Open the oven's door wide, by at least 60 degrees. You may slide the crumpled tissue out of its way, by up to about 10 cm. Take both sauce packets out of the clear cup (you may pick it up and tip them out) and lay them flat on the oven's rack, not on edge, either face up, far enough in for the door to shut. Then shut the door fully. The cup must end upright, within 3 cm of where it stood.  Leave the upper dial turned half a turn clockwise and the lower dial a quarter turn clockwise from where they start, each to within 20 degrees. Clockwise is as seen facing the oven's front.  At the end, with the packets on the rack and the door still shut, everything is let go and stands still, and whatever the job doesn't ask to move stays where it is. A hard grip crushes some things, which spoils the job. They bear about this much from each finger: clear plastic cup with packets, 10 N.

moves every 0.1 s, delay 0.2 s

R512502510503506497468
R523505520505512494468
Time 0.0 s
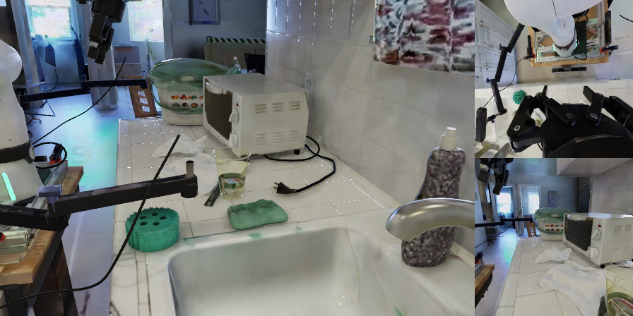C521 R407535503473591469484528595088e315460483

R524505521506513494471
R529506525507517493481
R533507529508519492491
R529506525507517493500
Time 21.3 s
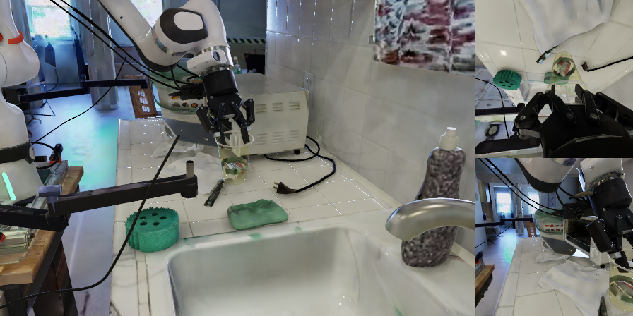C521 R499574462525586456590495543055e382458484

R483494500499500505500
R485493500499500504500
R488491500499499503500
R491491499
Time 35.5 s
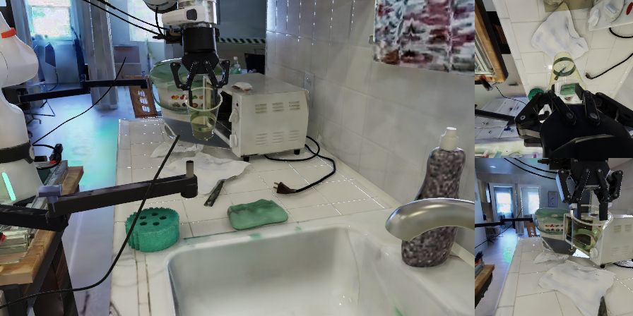C521 R480556474506598480598498522055e363452491

R532517482486490492500
R533521482485489492500
R536523480484488492500
R532518484487490493500
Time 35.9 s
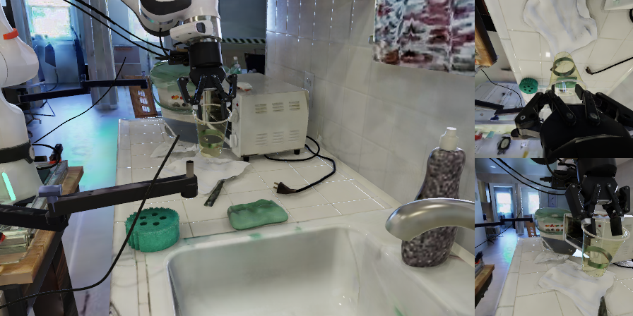C521 R486563467512593466595499533055e369454489

R531524487488490493500
R531525489489490493500
R529521491491491493500
R525523496495494495500
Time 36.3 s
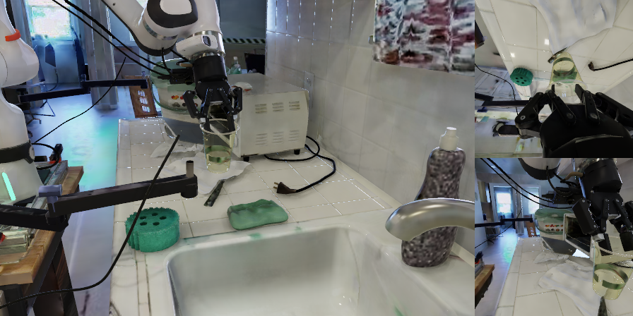C521 R491569461519587454591502541055e375455487

R521521499498495495500
R521519501500496495500
R520516503500497495500
R519515503501497496500
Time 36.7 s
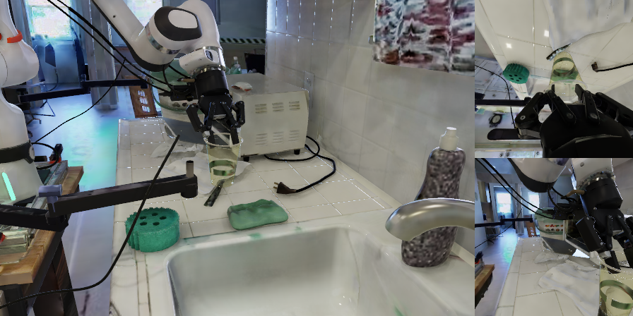C521 R493575458523583449589504545055e380457485

R519510504501497496500
R520509505501497496500
R520508505501497495500
R519510505501497495500
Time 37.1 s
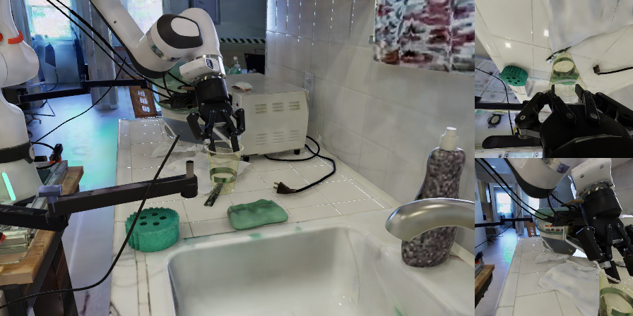C521 R493579458523583448589504546055e382458484

R519511505501498496500
R518509505501498496500
R518507506501498496500
R517507507501497496500
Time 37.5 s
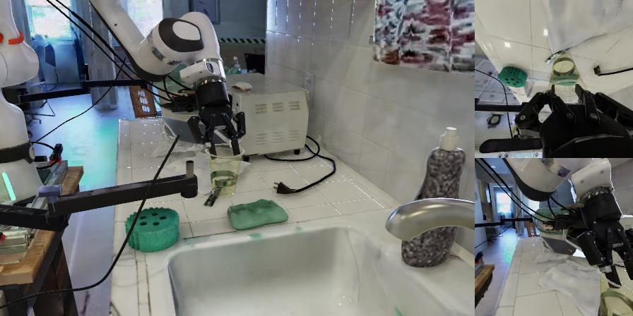C521 R494581457523582448589504546055e384458483

R517507507502497496500
R516507507502497497500
R516507507502498497500
R514506506502498497500
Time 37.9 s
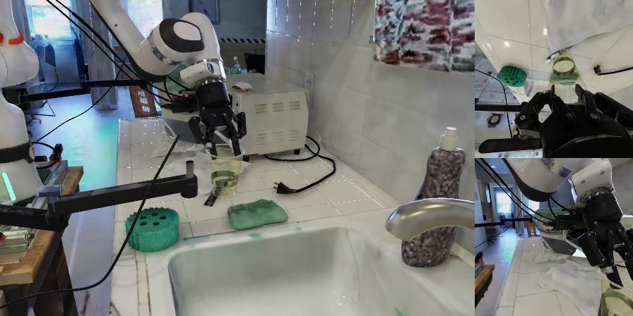C521 R494581457524582448589503546055e384459483

R511506505
R506505504
R501504503
R498504502
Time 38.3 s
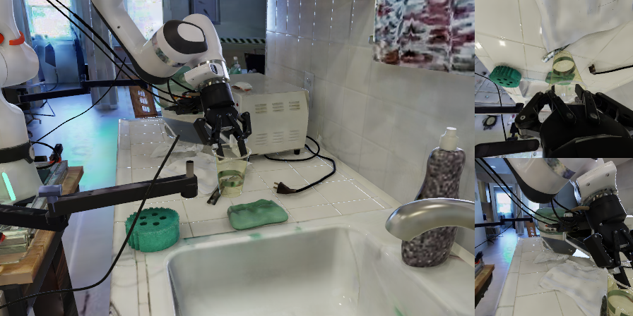C521 R498582458527582449588500548055e386460483

R497504501
R497499499
R497498498
R497497498
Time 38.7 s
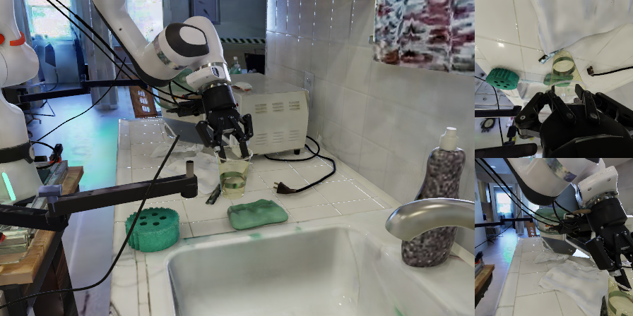C521 R499583459528582450588499548055e387460482

R497497498
R497497498
R497497498
R497497498
R497497498
R497497498
R497497498
R497498498
R497498499
R497498499
R497498500
R498498500
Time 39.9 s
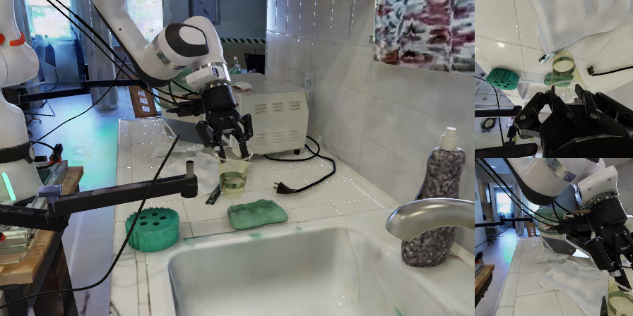C521 R498583459528582450588499548055e387460482

R499498500
R500498500499500500490
R501498500499500500490
R501498501500500500493
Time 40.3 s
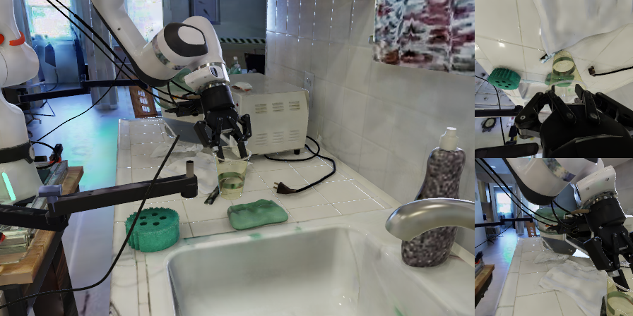C521 R498583459527582450588500548053e387460482

R501498501
R501499502
R500500500
R500500500
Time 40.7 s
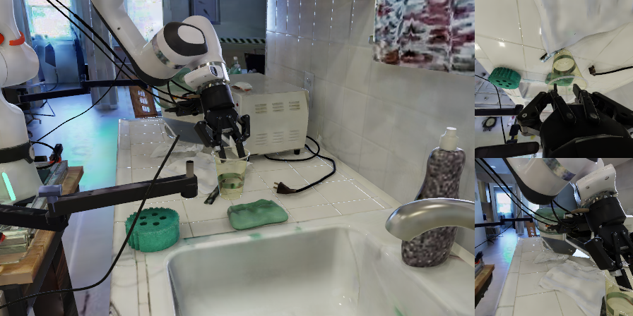C521 R497583459527582450588500548045e386460482

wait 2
R499485501501501500500
R498469503502501501500
R493464509508504502500
R488464514512507504500
R483472518517510505500
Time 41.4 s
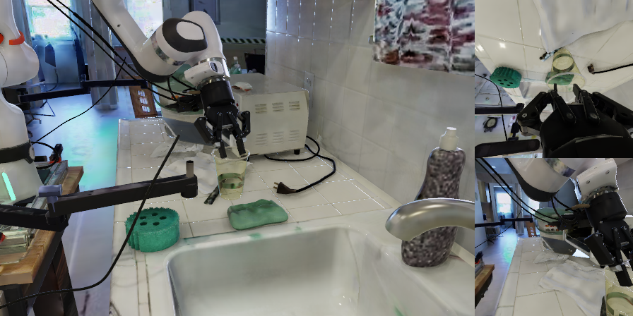C521 R497579459526583451589499546045e384459483

R479479520520511506500
R478485521522511506500
R478486521522512506500
R479487521522512506500
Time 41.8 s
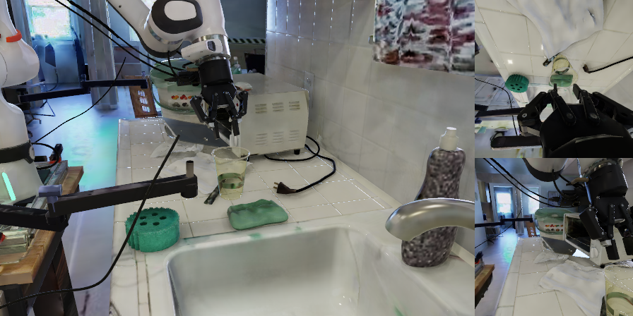C521 R493570465518591464593496536045e377456486

R481486522523512505500
R485485523523512504500
R489484523523512504500
R493483524523512503500
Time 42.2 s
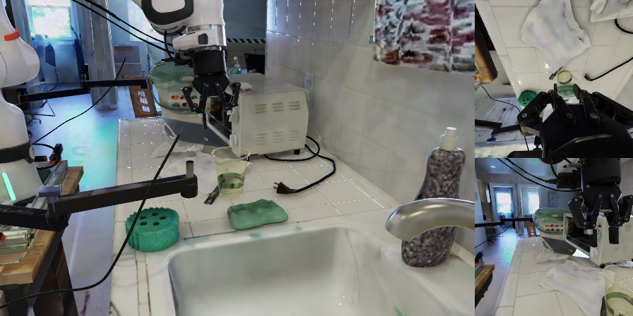C521 R486567473508598484598495521045e372454488

R497482525523512502500
R502483527524513500534
R504483528524513499534
R507483529524513498530
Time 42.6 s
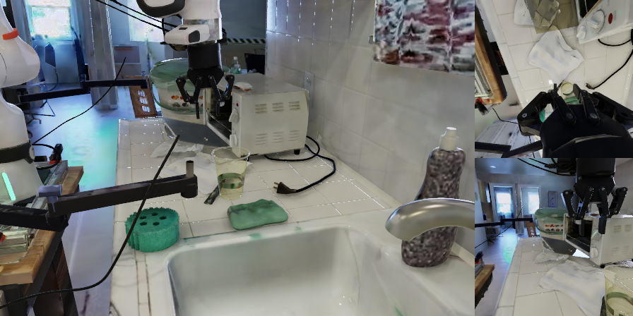C521 R482562482504600507600495507046e368453489

R509483529523513498520
R512483531523513497511
R514483532523513496500
R517484534523514495500
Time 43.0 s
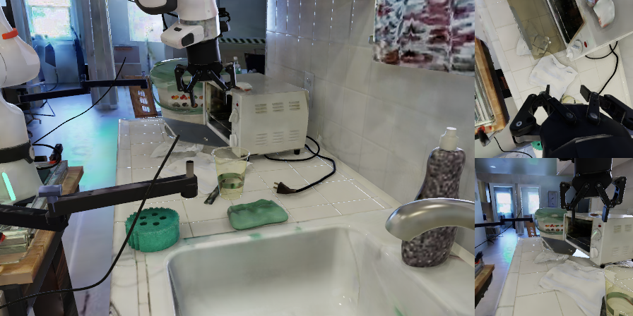C521 R482558492508595530600494492077e366453489

R517485534523514495500
R518486535523514494500
R520487535522515493500
R522488535522516493500
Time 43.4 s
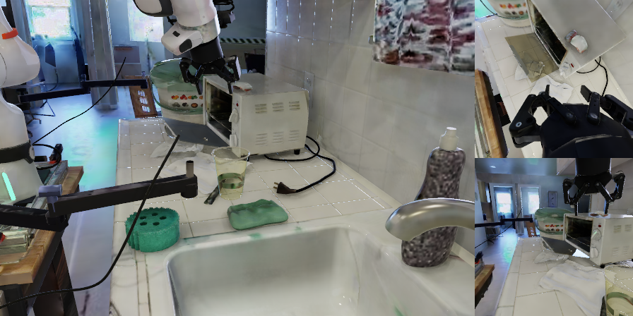C521 R487553504517584551597494478078e366453489

R523489534521516493500
R517493521514512495500
R516494517512512495500
R517495516512511496500
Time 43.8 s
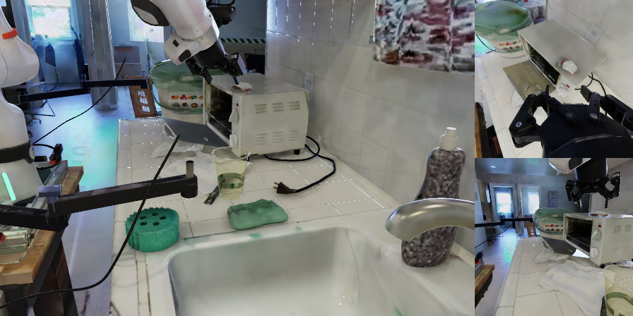C521 R492548517529568567593495464078e366453489

R517495516512511496500
R513498510508509497500
R512500508506508498500
R512501507506508498500
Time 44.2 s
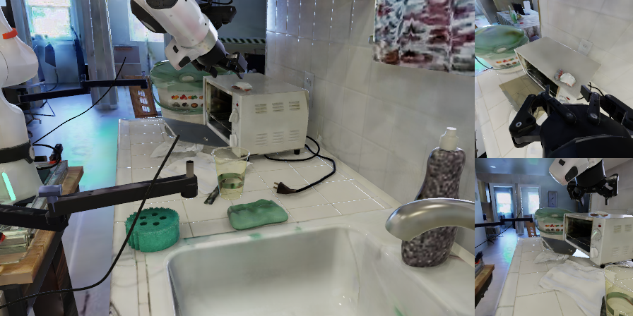C521 R495545524538557573590497456078e366453490

R512501507505507498500
R512502505505507498500
R511503504504506499500
R511503504504506499500
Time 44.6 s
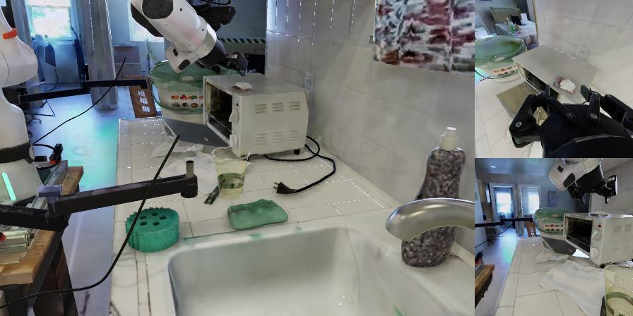C521 R497543527543551575587499451078e366453490

R512504504504506499500
R512505504503506499500
R510506501502505500500
R509507498500504500500
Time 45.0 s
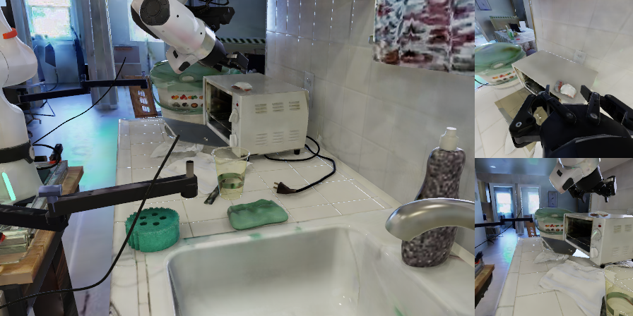C521 R498542530546546576586500448078e366453491

R509508496500504501500
R509508495499503501500
R508508496499503501500
R508508496499503501500
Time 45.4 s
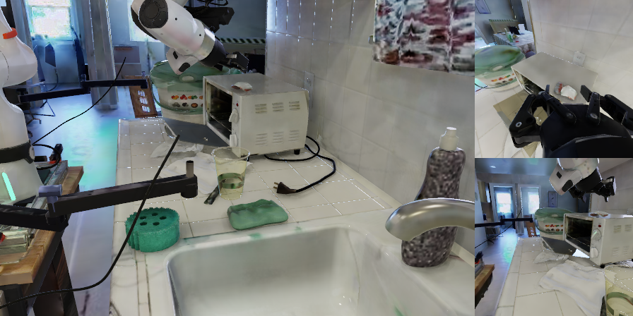C521 R498542531547544576585500447078e366453491

R508507497
R506505498
R505502499
R505499499
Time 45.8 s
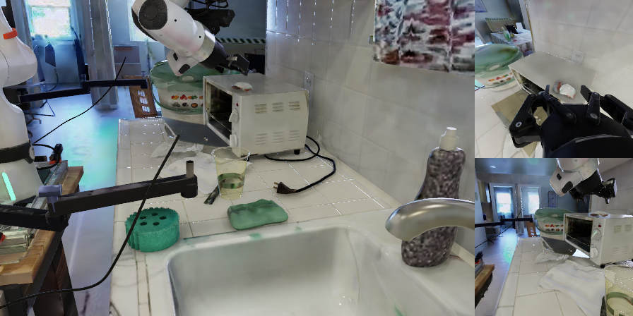C521 R499544530549546575584500445078e367453491

R504497500
R502497500
hold
hold
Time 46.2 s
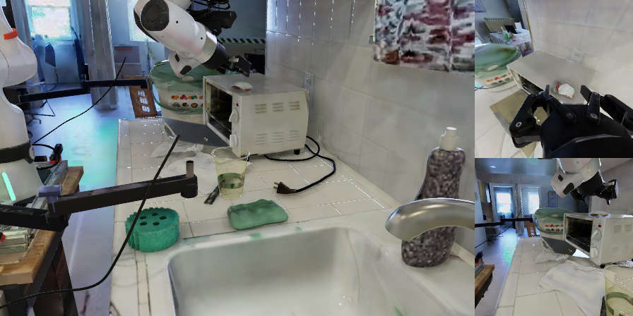C521 R500544530549546574583500445078e368453490

hold
hold
R509505504499506501500
R520509508499512501500
R527513513498516502500
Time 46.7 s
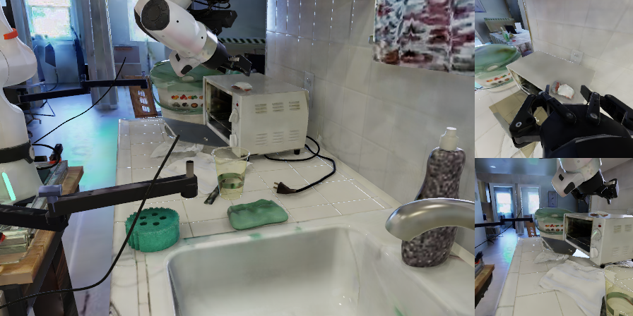C521 R501544530550545574583500444078e368453490

R531516517498518502500
R525519514498513502500
R519522510499509501500
R513522503500505501500
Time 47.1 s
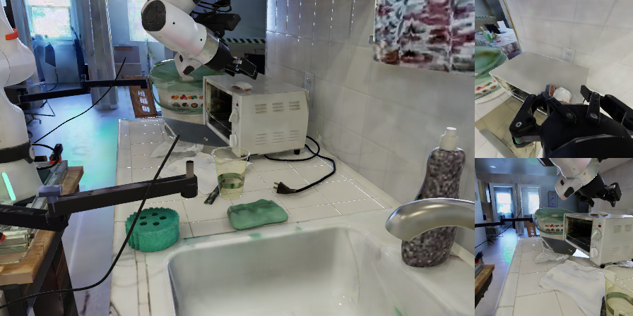C521 R507547533560547564573500432078e371454492

R509521499
R507515498
R505508499
R505502507
